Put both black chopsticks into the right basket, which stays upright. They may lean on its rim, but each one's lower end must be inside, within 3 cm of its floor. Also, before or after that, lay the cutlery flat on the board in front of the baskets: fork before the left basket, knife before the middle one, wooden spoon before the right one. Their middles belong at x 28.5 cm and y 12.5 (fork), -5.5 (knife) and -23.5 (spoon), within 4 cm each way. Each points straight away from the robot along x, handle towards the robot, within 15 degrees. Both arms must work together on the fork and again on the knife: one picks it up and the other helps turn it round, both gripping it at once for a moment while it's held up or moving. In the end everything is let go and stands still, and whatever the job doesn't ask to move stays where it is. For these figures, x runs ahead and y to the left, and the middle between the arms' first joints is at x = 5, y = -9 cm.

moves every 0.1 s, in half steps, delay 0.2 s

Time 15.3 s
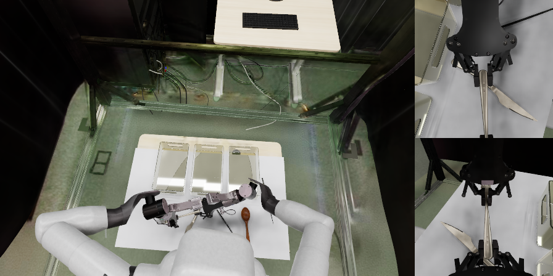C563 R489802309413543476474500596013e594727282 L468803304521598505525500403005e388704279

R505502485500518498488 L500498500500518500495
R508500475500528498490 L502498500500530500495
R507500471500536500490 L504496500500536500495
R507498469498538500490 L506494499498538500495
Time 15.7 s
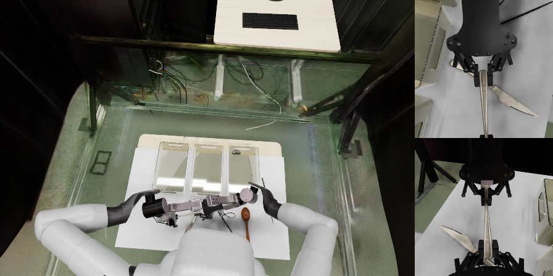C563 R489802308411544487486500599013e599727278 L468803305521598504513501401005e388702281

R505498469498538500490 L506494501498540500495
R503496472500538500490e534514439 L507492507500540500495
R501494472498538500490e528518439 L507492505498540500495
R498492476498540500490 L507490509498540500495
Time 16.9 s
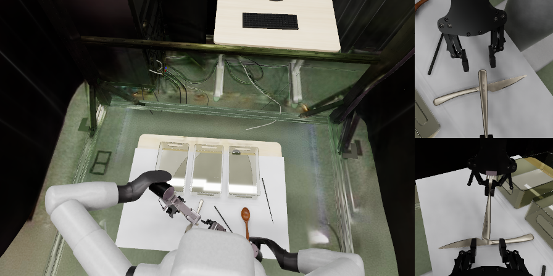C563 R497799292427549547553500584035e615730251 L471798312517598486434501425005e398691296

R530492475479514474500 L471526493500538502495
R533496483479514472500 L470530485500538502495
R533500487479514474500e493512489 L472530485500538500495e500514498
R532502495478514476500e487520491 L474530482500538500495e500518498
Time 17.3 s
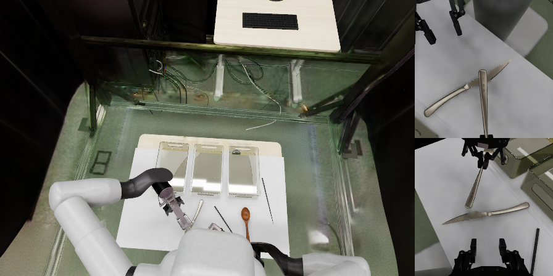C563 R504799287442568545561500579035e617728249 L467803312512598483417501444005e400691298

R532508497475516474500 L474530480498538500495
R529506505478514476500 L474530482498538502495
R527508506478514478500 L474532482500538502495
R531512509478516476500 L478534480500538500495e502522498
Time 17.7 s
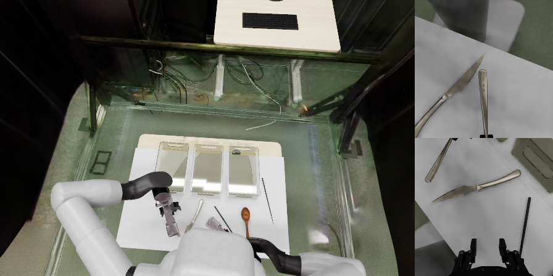C563 R513802285465587534570500571035e614733249 L462809309506598480404501473005e401693298

R531516509476516476500 L478534480498538500495e500528496
R529516513474514478500 L480534482498532500495
R530516515474514478500 L481534486500528500495
R530516519474516478500e478478590 L487536487498518500495
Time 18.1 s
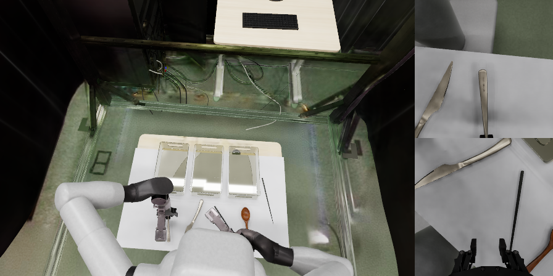C563 R520806285484597518577501563035e608737254 L457815306501598480400501499005e403697299

R528516521474516478500e489436636 L491536489498506502495
R535512535488508481500 L495528494e499528492
R531510533497502488500 L498522496e495526490
R523514512e508470525 L500512498
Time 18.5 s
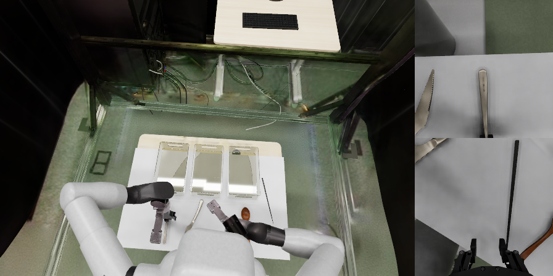C563 R526809288499600502584500555035e604733267 L455822304498598479400500508005e404700299

R521514508e513466527 L498504498
R525510514 L500500500500502500514
R521510510 L500498500500502500507
R517510506 L500482500
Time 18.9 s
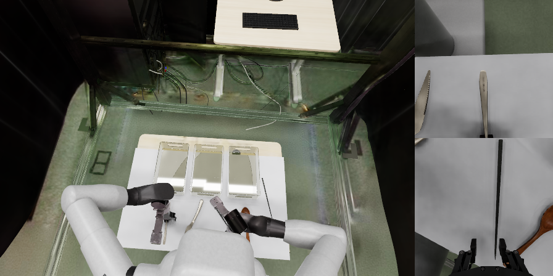C563 R529812289500600500584500555035e605728272 L455823304498598479400500507006e403702298

R515508505e506474520 L500468500
R510506503e504470524 L502474502
R509500507 L502478502502500498520
R504500504 L500478500500500500520
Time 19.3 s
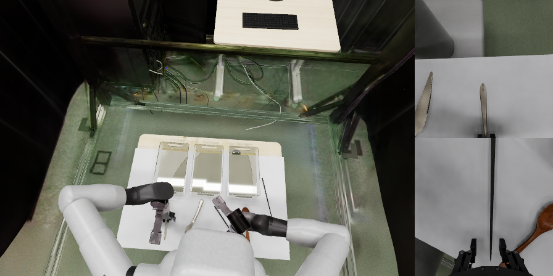C563 R531813290500600499584500555035e606725274 L455819304498598479400500508012e402700298

L500476500500500500514
Re500480518 L502480502
Re498476522 L500482500
R502498504 L500484500
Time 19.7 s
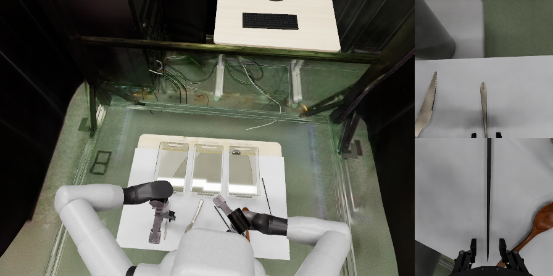C563 R532814290500600499584500554035e606723276 L455815304499598479400500508031e401698297

L500484500
L500486500
Re499488512 L500490500
Re499488512 L500496500
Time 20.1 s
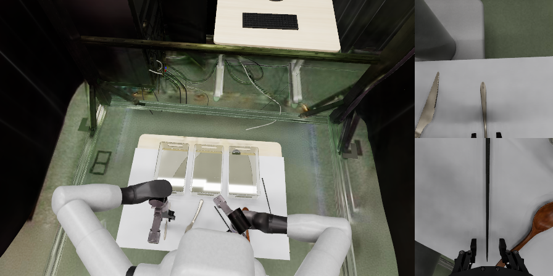C563 R532813290501600500584499555035e606720278 L455813304499598479400500508031e400697296

hold
hold
hold
hold
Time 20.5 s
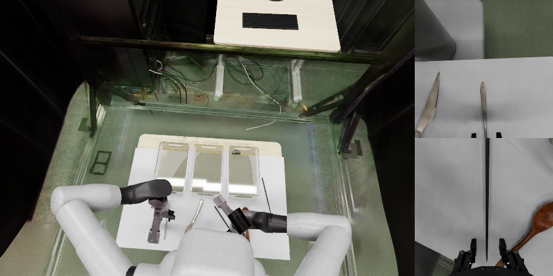C563 R532813290501600500584499555035e605720279 L455812304499598479400500508031e399696296

hold
R500520502
R500540502
R502544498
R502538496
R502528498500498500492
R504520498500500500492
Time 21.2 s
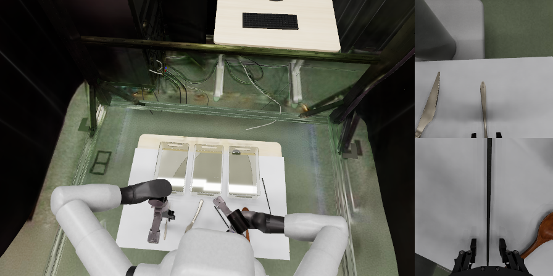C563 R531820291500600500583500555035e604722279 L455812304499598479400500508031e399696296

R504514498500500498487
R502512498500500498491
R502510498500500500489
R502510500500500500493
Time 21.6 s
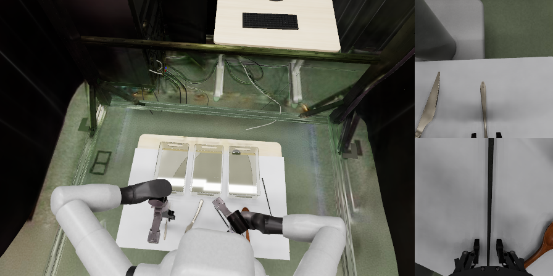C563 R532823291501600500583499556022e603723279 L455812304499598479400500508031e399696296

R504510500500500500491e497496506
R504508500500500498494
R502504500500500498487
R502504498498500500490
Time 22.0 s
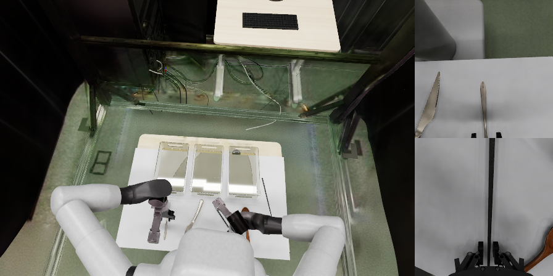C563 R532824291501600501583499556011e603723279 L455812304499598479400500508031e399696296

R504480502
R507456505500502500500
R503426516502516500500
R504410524502528500500
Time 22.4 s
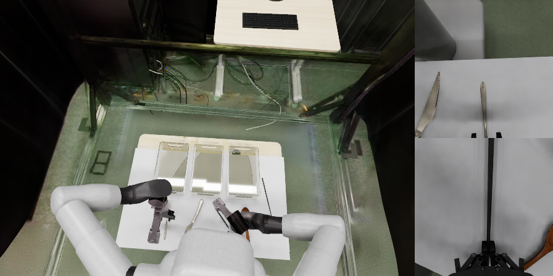C563 R532821290501600499583500555003e604721280 L455812304499598479400500508031e399696296

R502410526504526502498
R502418524504520502498
R501452516502512500498e509468511
R501482512e501480510
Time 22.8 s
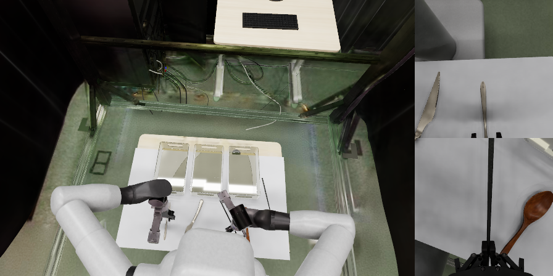C563 R533806293501600499591500541003e607716280 L455812304499598479400500508031e399696296

R502498504
hold
hold
hold
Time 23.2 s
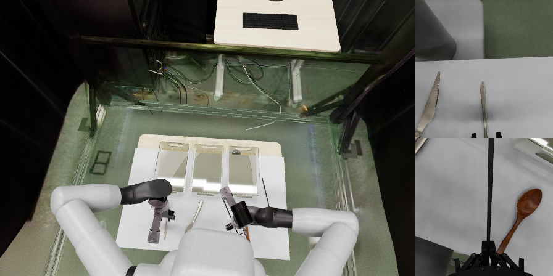C563 R533802294501600500592499538003e608712281 L455812304499598479400500508031e399697296

hold
R508498523 L508500501500492500500
R514494545 L514500501500482500500
R520490566 L518500500500472500500
R521488570e501466514 L516502500500464500500
R521488572504504502498e500466516 L516502500500462500500
R523488572 L516502499500460500500
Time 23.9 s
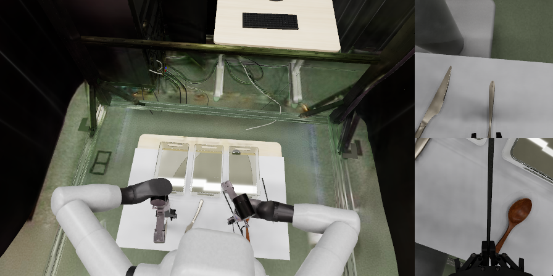C563 R536800304500600499592500538003e608709283 L458812304503598480401501489031e399697295

R525490570 L518500498500460500500
R523492572502504500498 L516500499500462500500
R519490573 L516502499500462500500
R519490571 L516502499500460500500
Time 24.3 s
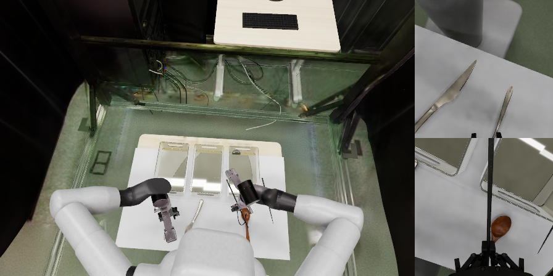C563 R540799317500600501593500537003e608705285 L462812305508598481408500461031e398699294

R519492571504504500498 L518502498502460500500
R521494572 L518500500502460500500
R521494570 L518500498500462498500
R521494570 L518502500500462498500e492520483
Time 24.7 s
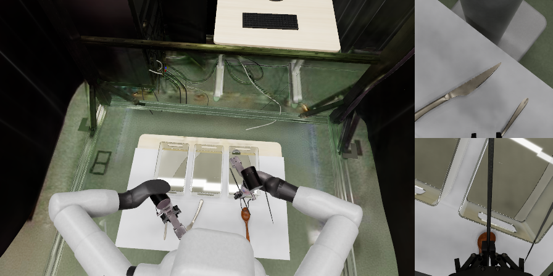C563 R544798330500600502593499536003e606704287 L465812305513598485423500436031e396701291

R519498571504504502498 L518502498500460500500e492522483
R519502571 L518502496500460500500
R520508566 L518500498500462500500
R518516565 L518502498500462500500
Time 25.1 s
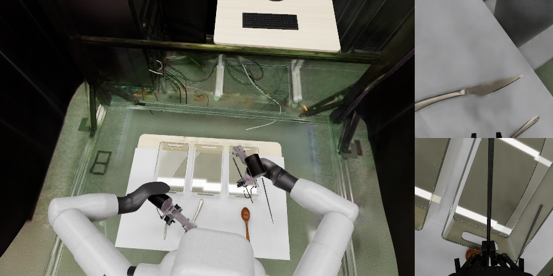C563 R548797344499600504594499535003e602704290 L468812305516598490445501417031e395704289

R515534551 L518502498500460500500
R512548539500504500498e464506519 L516502499500460500500
R507562515e467508515 L516500499500462500500
R511564507 L518502498500462500500
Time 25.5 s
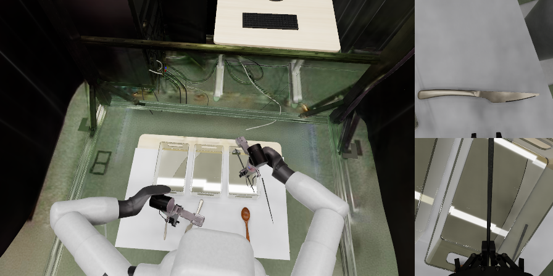C563 R550804355498600504594501534003e595706294 L471812306518598495471501404031e395708287

R504564500 L518502498500460500500
R501564494 L518502496500460500500
R502552496 L520502496498462498500
R504544496 L520502496498462498500
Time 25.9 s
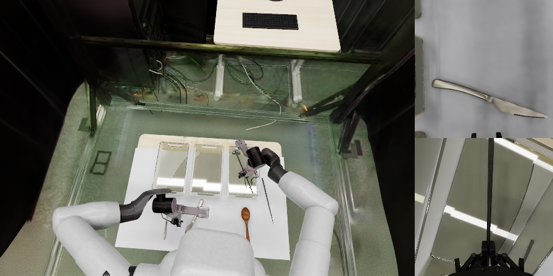C563 R551815356499600504594499533003e590710295 L474812306518598502500502400031e395714283

R502530496 L518502498500462500500
R504522496e488498505 L520502494500462500500
R502512498e493492507 L522502494498460498500
R506504501 L522502494498460498500
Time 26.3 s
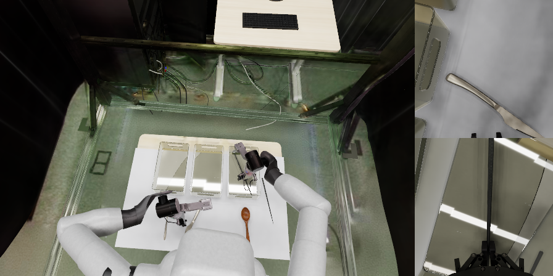C563 R551821356499600504594500533003e586713296 L477812307517598506524502403031e396722278

R502498504502500500514 L520502494498460500500e519532484
R502498502500500500510 L516502499500462500500
R502482500500500500507 L518502502500462500500
R504464500 L518504496498460500500
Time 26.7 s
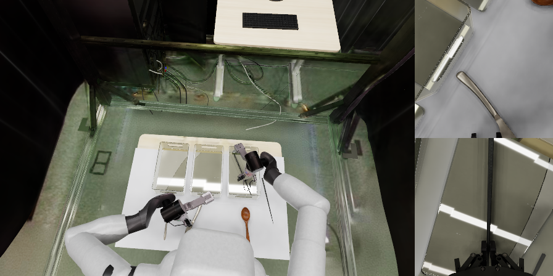C563 R551822356499600504594499533009e586711296 L480812306515598510551501414031e399731272

R502442502500500500520e528458503 L518504494498466500500e521524490
R500432504500500500520e526452504 L514504495498472498500e509502511
R505434506502500500514 L506502503500478502500
R504458504 L502502502500486502500
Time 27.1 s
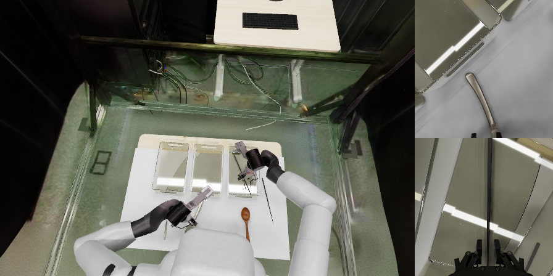C563 R551813355499600504594499533029e590706297 L484812306513598513573500432031e404738267

R502466502 L508502499500486500500e502494518
R500468500 L506502499500484500500e500488524
R500468502e505468506 L500502504500488502500
R500474504e501468506 L500504502500490502500
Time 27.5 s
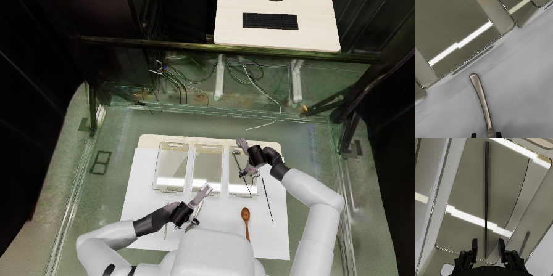C563 R551805355499600504594499533032e593701297 L486812306511598515581500441031e405738269

R504478504 L502502500500490502500
R500482502 L504502498500492500500e501492516
R502486500 L504502498500492500500e500488520
R504490500
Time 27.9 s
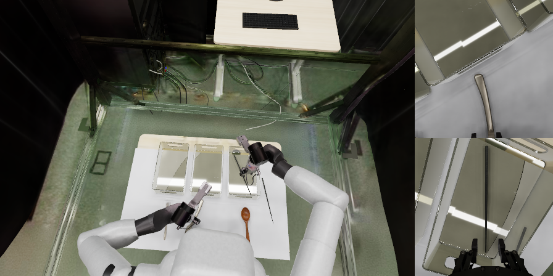C563 R551801356499600504594500533032e594697297 L486812306510598516585500447031e406738271

R502494500 L504502502500492502500
Re494484505 L510502501500484500500
Re494486505 L508502499498488500500
Le503496510
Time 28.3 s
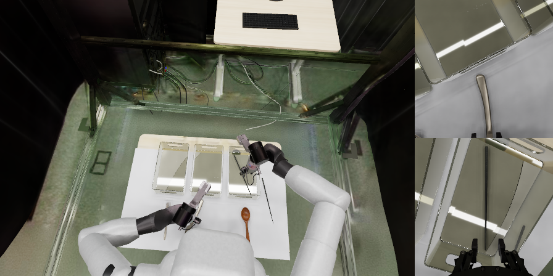C563 R551799356499600504595500532032e594695297 L487812307508598517589501454031e406737273

Le499494510
hold
hold
hold
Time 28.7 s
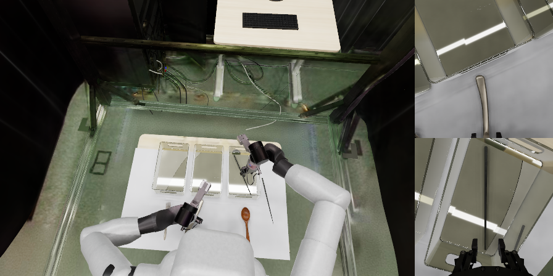C563 R551799356499600504595500533032e594694297 L488812306508598516589500455031e407738274

R489500487504492502500 L500524500
R479500474508486503500 L502544500
R473500466513476507500 L500546496
R475498466517470508500 L499538494
R475498464517468510500 L500526496
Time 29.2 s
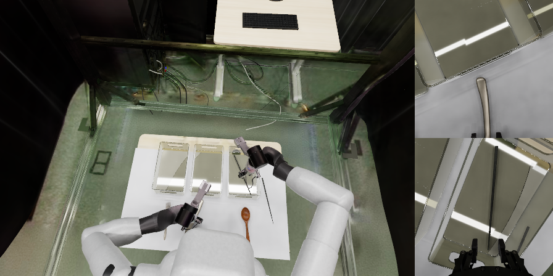C563 R547799352496599510591499542032e598693295 L488818307507598516589501455031e408738274

R475498464515468513500 L502518496
R475498464515468513500 L502512498500500500494
R475498464515468513500 L502510498500500500494e501494510
R475500464513468515500 L500510498500500500489e499494512
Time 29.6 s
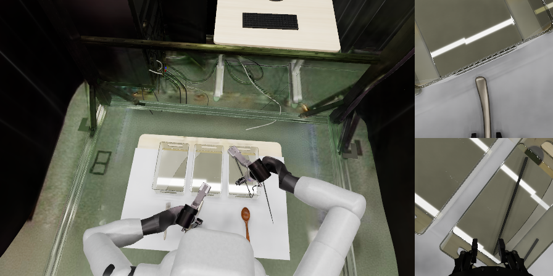C563 R542799346484597521578499563032e605692291 L488822307507598516589501455030e409739274

R475500464511468515500 L498508500500500500492
R477500464512468517500 L498504500500500500476
R477498466512468517500 L498502500500500500480
R479500466510470517500 L498488500500500502487
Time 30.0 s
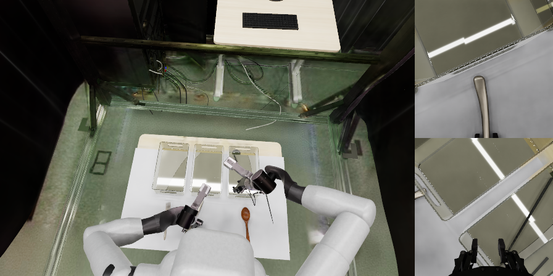C563 R536798340470592524563500578032e610691287 L488823306508598516590500455017e409739275

R477500466510468517500e520512478 L500476500500500502487
R477502466508468517500e516516480 L504470502502508498487
R475504464506470520500 L504470502504514498490
R475502468506470520500 L502472502504524500490
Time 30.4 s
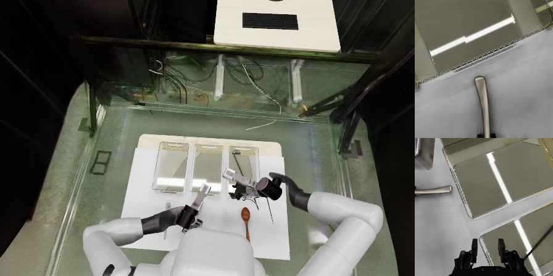C563 R530798332451584521539500592032e613692283 L488820306508599515589500454014e408737275

R481506466504470520500 L504474500504534498490e486472523
R481506468504468520500 L504474500504536498490e482468524
R481508468502468518500 L502472500504536500490
R479508470500468520500 L506472497504538498490
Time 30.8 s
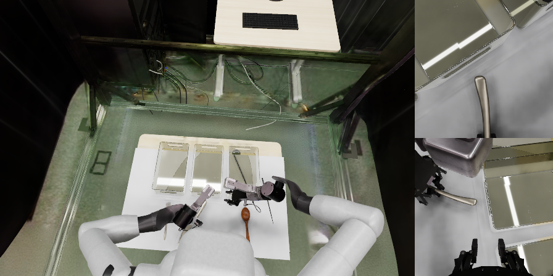C563 R524797325434575511516500599032e614695282 L488815305512598515577500437014e405733278

R481508474500468520500 L504472498504538498490
R486512477500470518500 L502474496502536498490
R484510479498470520500e475542512 L504474496502536498490
R484508483496468520500e469548515 L504474498504536498490e492450539
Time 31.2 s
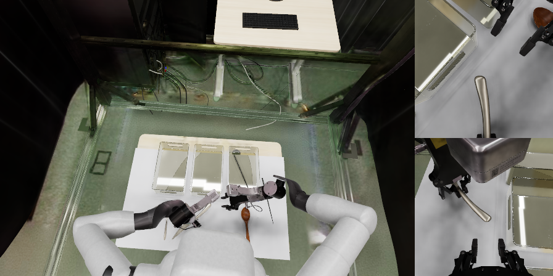C563 R519798318423564494492501600032e610700284 L489810304518598513558500418014e403727282

R487508489496472518500 L506474497504534498490e494444543
R492508497499484510500 L500482504504522500490
R494508499499486508500 L500486502502512500490
R495504494497482510500 L502486496500510500490
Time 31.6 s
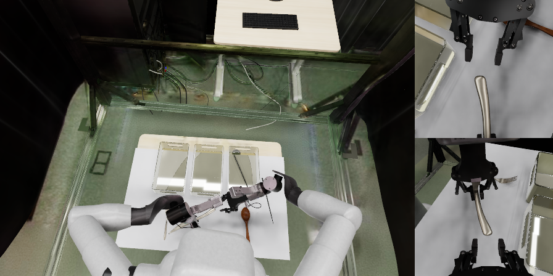C563 R517799315419554477473501596032e604707287 L490806304522597510539501408014e401720287

R494506497497482512500 L504482498502510500490e502468524
R494506499497488508500 L504488500502508500490e504466526
R494510499497490506500 L500492502
R496510498497486508500 L502496500
